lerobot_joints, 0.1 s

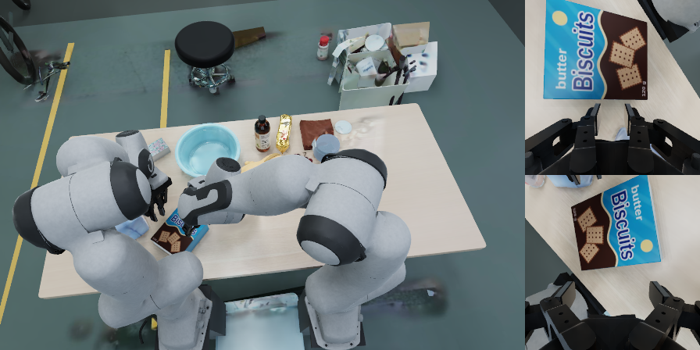R joints 19 5 40 -144 51 153 -75, 229 192 139, -22 41 -89, 61 -65 -45, 85. L joints 26 2 -9 -149 5 124 90, 303 353 99, -45 -6 -89, -76 55 34, 28. Camera -154 -32 1176, 49 0 -87, -4 -100 -2
{"right_j1.pos": 18.8, "right_j2.pos": 5.2, "right_j3.pos": 39.7, "right_j4.pos": -144.4, "right_j5.pos": 51.4, "right_j6.pos": 153.1, "right_j7.pos": -74.6, "right_grip.pos": 100, "left_j1.pos": 25.5, "left_j2.pos": 2.4, "left_j3.pos": -8.9, "left_j4.pos": -148.6, "left_j5.pos": 5.3, "left_j6.pos": 124.5, "left_j7.pos": 89.8, "left_grip.pos": 33}

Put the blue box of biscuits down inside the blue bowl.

{"right_j1.pos": 19.0, "right_j2.pos": 6.6, "right_j3.pos": 41.0, "right_j4.pos": -144.1, "right_j5.pos": 54.8, "right_j6.pos": 154.7, "right_j7.pos": -80.4, "right_grip.pos": 100, "left_j1.pos": 25.5, "left_j2.pos": 2.4, "left_j3.pos": -8.9, "left_j4.pos": -148.6, "left_j5.pos": 5.3, "left_j6.pos": 124.5, "left_j7.pos": 89.8, "left_grip.pos": 33}
